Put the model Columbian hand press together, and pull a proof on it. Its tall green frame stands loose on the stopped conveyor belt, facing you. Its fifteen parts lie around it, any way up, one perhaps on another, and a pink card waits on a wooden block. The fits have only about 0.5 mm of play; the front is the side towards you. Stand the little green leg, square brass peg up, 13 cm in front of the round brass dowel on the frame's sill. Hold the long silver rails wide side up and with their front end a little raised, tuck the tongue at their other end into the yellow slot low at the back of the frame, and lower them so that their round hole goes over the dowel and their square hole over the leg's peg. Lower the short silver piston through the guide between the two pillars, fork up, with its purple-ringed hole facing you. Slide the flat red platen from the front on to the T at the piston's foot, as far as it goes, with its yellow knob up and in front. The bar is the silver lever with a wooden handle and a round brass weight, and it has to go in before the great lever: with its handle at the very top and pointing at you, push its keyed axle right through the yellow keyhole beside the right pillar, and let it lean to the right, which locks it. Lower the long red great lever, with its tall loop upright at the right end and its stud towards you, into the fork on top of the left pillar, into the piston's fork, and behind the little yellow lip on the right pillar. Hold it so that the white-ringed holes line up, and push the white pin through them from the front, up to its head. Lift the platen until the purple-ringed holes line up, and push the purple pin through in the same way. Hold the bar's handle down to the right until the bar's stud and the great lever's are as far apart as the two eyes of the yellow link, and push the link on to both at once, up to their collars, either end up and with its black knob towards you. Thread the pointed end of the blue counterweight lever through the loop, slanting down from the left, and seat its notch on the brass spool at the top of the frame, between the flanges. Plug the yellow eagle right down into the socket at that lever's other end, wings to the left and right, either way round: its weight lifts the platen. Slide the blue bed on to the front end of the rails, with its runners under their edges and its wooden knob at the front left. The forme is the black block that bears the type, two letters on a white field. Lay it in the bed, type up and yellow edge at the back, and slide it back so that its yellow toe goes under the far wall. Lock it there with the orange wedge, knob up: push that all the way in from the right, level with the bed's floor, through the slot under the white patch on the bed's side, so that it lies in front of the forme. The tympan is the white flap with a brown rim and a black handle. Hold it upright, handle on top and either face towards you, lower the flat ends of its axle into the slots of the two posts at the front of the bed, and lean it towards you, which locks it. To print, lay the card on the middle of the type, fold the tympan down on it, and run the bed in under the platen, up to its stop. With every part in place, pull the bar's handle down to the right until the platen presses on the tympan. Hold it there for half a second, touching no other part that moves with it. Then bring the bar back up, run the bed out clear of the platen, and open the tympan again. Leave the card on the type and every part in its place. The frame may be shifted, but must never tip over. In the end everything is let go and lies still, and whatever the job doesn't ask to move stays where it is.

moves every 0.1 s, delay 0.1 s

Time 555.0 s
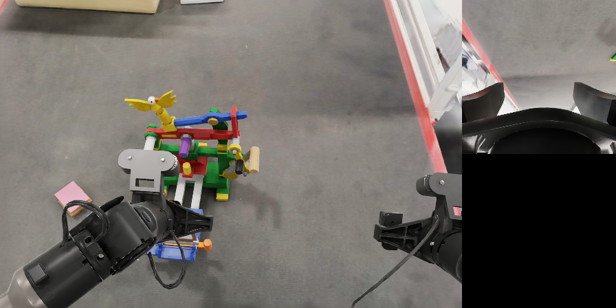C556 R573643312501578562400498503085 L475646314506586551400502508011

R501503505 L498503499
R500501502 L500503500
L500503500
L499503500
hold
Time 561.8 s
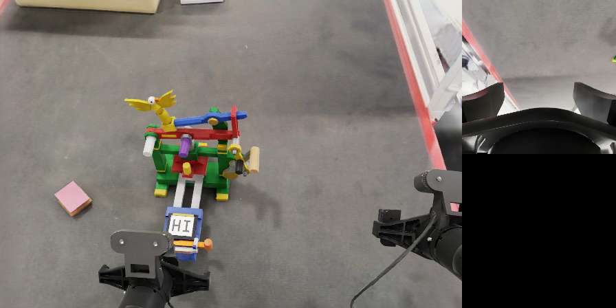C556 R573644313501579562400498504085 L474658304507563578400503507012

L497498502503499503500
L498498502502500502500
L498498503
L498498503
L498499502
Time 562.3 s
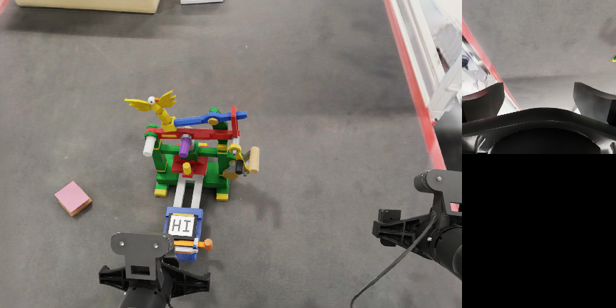C556 R573644313501579562400498504085 L474658304507562578400502507012

L498499502
L498499502
L498499501
hold
L500500500500500500514
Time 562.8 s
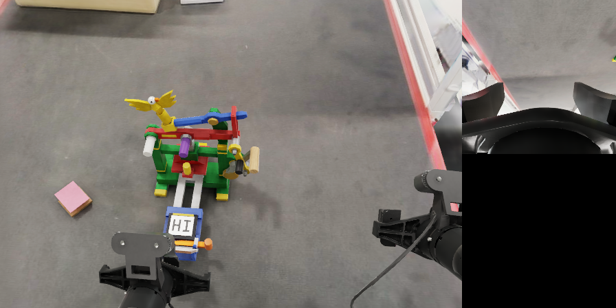C556 R573644313501579562400498504085 L474658304507561579400502507012

L502500499500501500510
L502500499499501499519
L502501498499501498515
L502501498499500498508
L502501498
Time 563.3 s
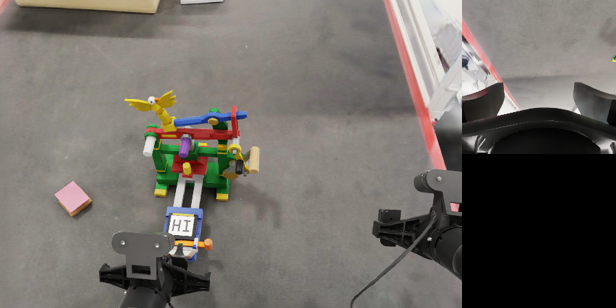C556 R573644313501579562400498504085 L474657304507561579400501508037

L501494492
L499487486499499497500
L498482482498498499500
L496481482497498500500
L496489497492499504514
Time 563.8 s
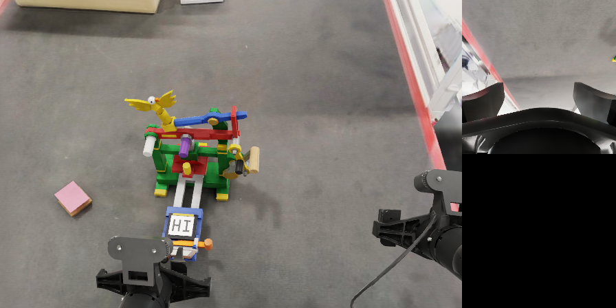C556 R573644313501579562400498504085 L474653300507561579400502507037

L497497512489500507514
L497499526487502508520
L497500534486504508514
L497497537488506505520
L499494539490508502515
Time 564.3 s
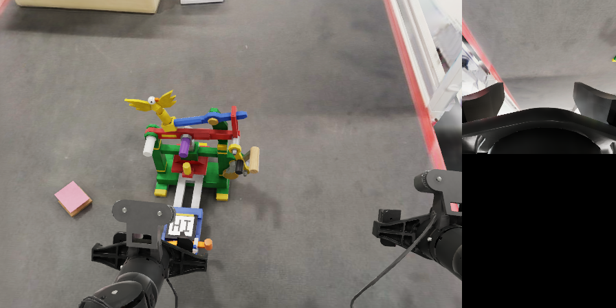C556 R573644313501579562400498504085 L471651309499572569401492507068

L502494529493507499507
L499497528494508499508
L495499530493508499508
L498499526495508498500
L494504523495509499500
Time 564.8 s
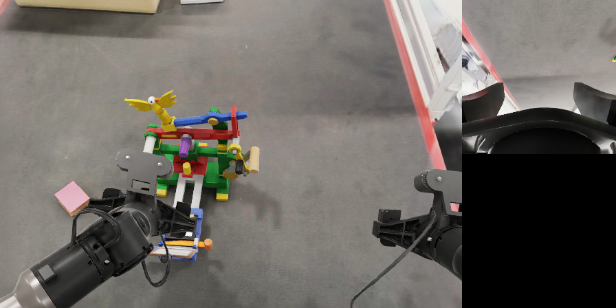C556 R573644313501579562400498504085 L465652322496581559402485515085

L490508523494509499500
L492508522494508499500
L490509522494509498500
L487510522493509497500
L488508520494509496500
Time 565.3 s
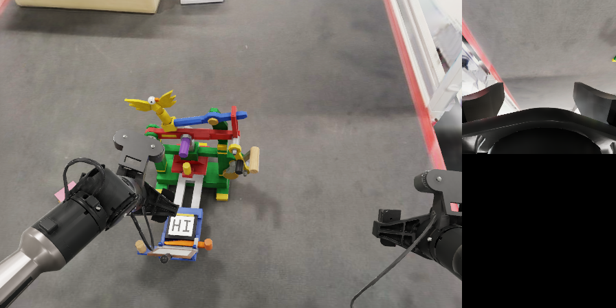C556 R573644313501579562400498504085 L457658331494588548406479526085

L486508520495509495500
L484508520495509494500
L486506519496508493500
L485506519497508492500
L483506519498509491500
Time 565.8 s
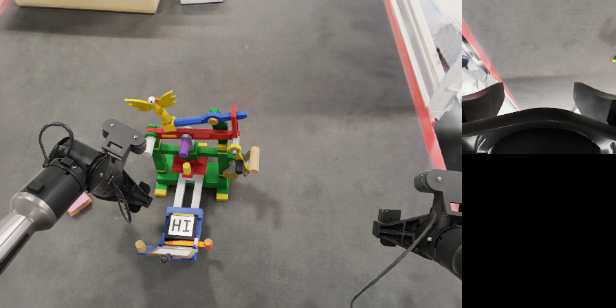C556 R573644313501579562400498504085 L445666338495594535411480541085

L485504517499508491500
L484504517500508490500
L482504517500508490500
L481504517501507490500
L479504516501507490500
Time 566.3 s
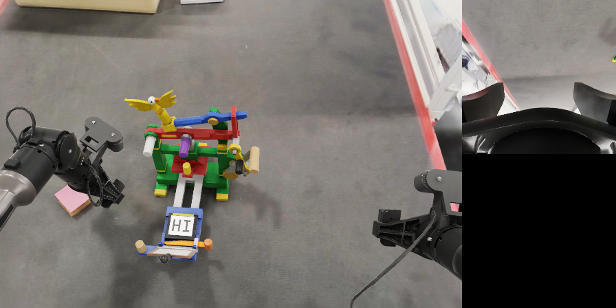C556 R573644313501579562400498504085 L431674343501597525416487553085

L478504515502507489500
L479504515503507489500
L488499513504505490500
L493497511505504491500
L495495509505502491500
